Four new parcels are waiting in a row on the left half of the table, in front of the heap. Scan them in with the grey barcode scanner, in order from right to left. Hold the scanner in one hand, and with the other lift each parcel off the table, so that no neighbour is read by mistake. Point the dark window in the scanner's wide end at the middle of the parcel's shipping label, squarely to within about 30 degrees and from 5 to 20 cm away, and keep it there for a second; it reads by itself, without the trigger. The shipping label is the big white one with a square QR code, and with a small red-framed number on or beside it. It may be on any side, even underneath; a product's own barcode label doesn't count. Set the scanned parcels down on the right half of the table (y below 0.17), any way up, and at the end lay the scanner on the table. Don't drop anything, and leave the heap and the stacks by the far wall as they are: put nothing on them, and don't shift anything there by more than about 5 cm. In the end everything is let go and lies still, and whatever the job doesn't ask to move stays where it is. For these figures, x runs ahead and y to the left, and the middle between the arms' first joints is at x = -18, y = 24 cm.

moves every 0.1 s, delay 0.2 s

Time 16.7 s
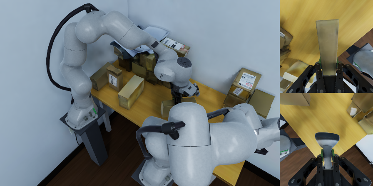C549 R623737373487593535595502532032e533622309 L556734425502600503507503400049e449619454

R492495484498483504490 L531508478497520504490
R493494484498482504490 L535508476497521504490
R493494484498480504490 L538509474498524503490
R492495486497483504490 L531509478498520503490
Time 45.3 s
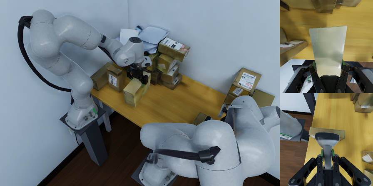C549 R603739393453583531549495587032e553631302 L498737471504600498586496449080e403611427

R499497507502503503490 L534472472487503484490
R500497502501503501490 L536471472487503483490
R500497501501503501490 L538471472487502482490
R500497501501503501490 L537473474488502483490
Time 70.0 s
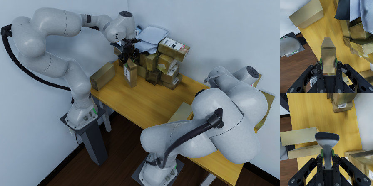C549 R602729433475593528569497572032e560620324 L486710491501600504587498549044e385615429

R507504502497503500490 L542483476495518501490
R506504501497502499490 L545484475496519502490
R506504501497501499490 L541486476496517502490
R504504501 L544487475496518502490
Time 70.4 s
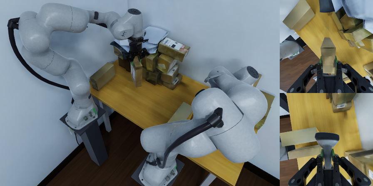C549 R603729434475593528570497571032e560619324 L497705488501600503595498532044e392612434

R503503502 L546489475496519502490
R503502502 L541490476495517502490
R503502502 L544492475495518502490
R503502502 L546493475495519502490
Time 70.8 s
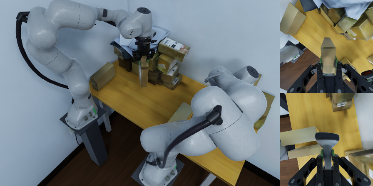C549 R603730433476593528570497571032e559619325 L509703485501600504599499513044e400610438

R503502502 L542494476496517502490
R502502502 L545494475496518502490
R502502502 L547495475496519502490
R502502502 L542494477496518502490
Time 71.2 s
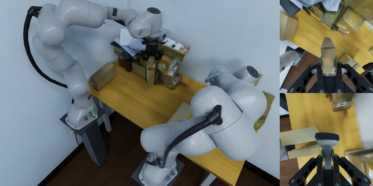C549 R603730433476593527571497571032e559619325 L521702482501600503600500495044e409609443

R501502502 L544494477496518502490
R501501502 L545494476496519502490
R500501502 L541493477497517502490
L543493476497518502490
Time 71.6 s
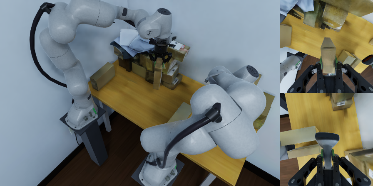C549 R604730433476593527571498571032e559618326 L532702480501600503598500479044e418609446

L545493476497520502490
L540493478498518502490
L543493478498518502490
L545493478499519502490
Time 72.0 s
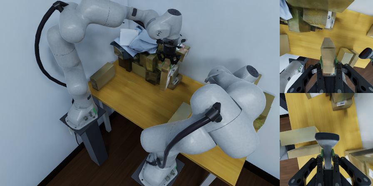C549 R603730434476593527571498571032e559618327 L546702476501600501591500458044e429611449

L540493480499518502490
L543493480499519502490
L542493480500519502490
L540492481500518502490
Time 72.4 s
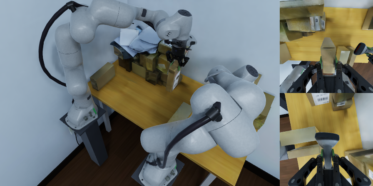C549 R603730434476593526570498571032e559618327 L556701473501600500583499445044e438614451

L529492483500512502490
L524492484499510502490
L520492485499510502490
L518491485500510502490
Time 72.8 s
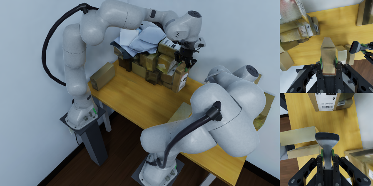C549 R604731434476594526571498571032e559618327 L567702471501600500573500432044e448619454

L517491484500508502490
L515491484500507501490
L513492484500506501490
L511492485500506501490
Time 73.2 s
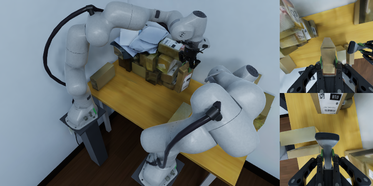C549 R604731434476594526571498571032e559618327 L572701470501600500567500426044e453621455

L510492485500506502490
L510492485500506502490
L507492485499505502490
L505492486499503501490
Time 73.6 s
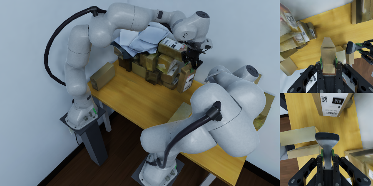C549 R604731434476594526571498571032e559618327 L575701470500600501564500423044e456623455

L502492486
L500492487
L500491486
L500491486
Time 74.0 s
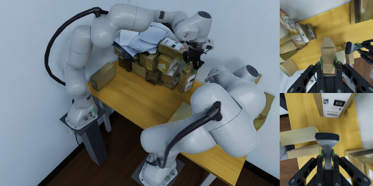C549 R604731434476594526571498571032e559618327 L577702470500600500563500422044e457624455

L499491486
L499492486
L499492486
L499492486
L499492486
L499492486
L499492486
L499493488
L500495492
L500497496
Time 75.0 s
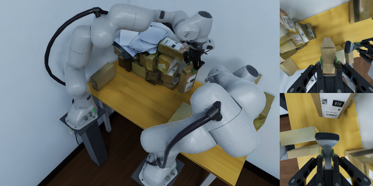C549 R604731434476594526571498571032e559618327 L576700468500600500562500421044e457624455

hold
hold
hold
hold
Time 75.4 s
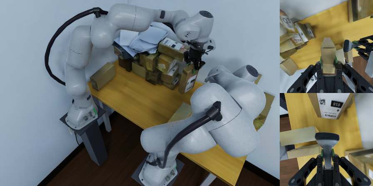C549 R604731434476594526571498571032e559618327 L576699466500600500561500421044e457624455

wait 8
L500515500
L500530499
L499539499
L499548499
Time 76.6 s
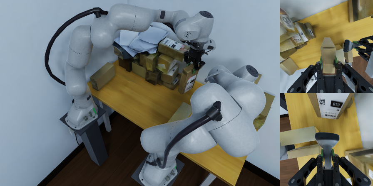C549 R604731434476594526571498571032e559618327 L576701466499600500562501421044e458625455

L498551499
L497546500
L496545501
L496543502
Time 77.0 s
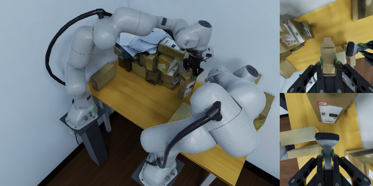C549 R604731434476594526571498571032e559618327 L577715465498600499562500421044e460627456

L496540503
L496530504
L496525504
L496520505503500498490
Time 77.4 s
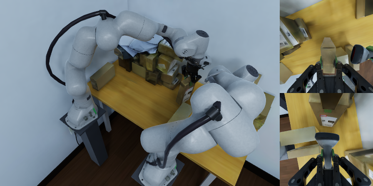C549 R604731434476594526571498571032e559618327 L577726464498600498562500421044e462628456

L497518505503500498490
L496517505
L497513504
L497511504
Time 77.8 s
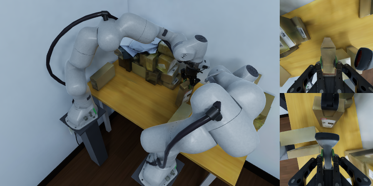C549 R604731434476594526571498571032e559618327 L577733465498600498562500422044e464630457

L497510504
L497511504
L496512504
L496513504
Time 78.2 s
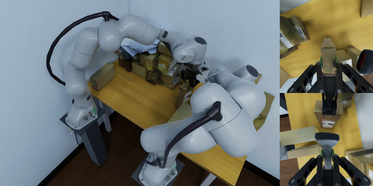C549 R604731434476594526571498571032e559618327 L577736464498600498562500422044e465630457

L496512504
L496512504
L496512504
L496512504
L496512505
L496511505
L496511505
L496512505
L496511505502501499527
L496511505502501499527
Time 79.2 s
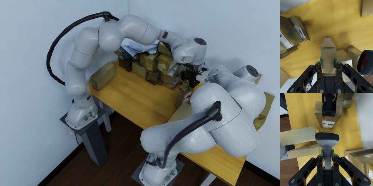C549 R604731434476594526571498571032e559618327 L577736464498600499562500422044e465631457

L496511505502501499527
L496511504501500499520
L497507503501500499507
L498502502
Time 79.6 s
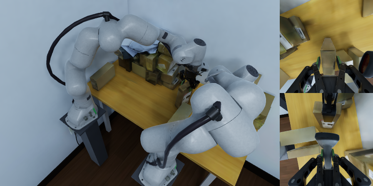C549 R604730434476593526571498571032e559618327 L577738465498600499562500422071e465631457

hold
L499498500
L499498500
L499498500
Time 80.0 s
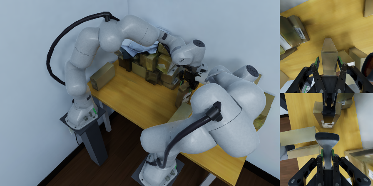C549 R604730434476593526571498571032e559618327 L576739465499600499562500422070e465631457

L499498501
L499498501
L498478501
L498458501
L487442500501499500500
L474431498500498500500
L459444496500497501500
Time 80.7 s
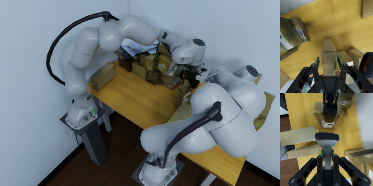C549 R603730434476593526571498571032e559618327 L577734466500600500562500422070e462629456

L447461494499496501500
L438478493498496502500
L448490493497496502500
L448494494497496501500
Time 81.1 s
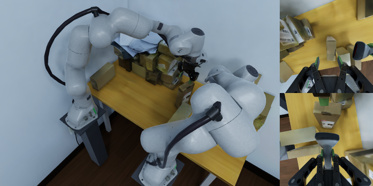C549 R603730434476593526571498571032e559618327 L568719466500600503564502423070e453622454

L449494495497496500500
L446494495496496499500
L456493495496497499500
L454492499497497498500
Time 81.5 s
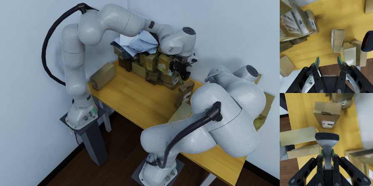C549 R603730434476593526571498571032e559618327 L556719466498600503566503425070e443616451

L452493501497497498500
L447494503497497498500
L456495502497498499500
L456495505497498498517
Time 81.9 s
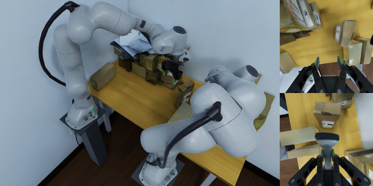C549 R603730434476593526571498571032e559618327 L544718467498600503569503428070e433612449

L455496508497499498517
L452497511497499498517
L461497508497499498500
L460497508497499498500
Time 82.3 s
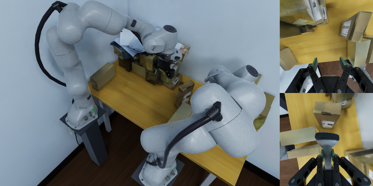C549 R603730434476593526571498571032e559618327 L534718470498600503571504430086e425610447

L458497509497499498500
L454498512497499498500
L463497508497500497500
L461497509497499497500
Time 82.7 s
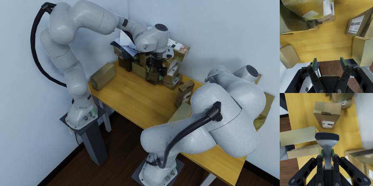C549 R603730434476593526571498571032e559618327 L521719475497600503573505432087e416609444

L459497509497499497500
L454498511497499497500
L464497508497500497500
L462497509497499496500
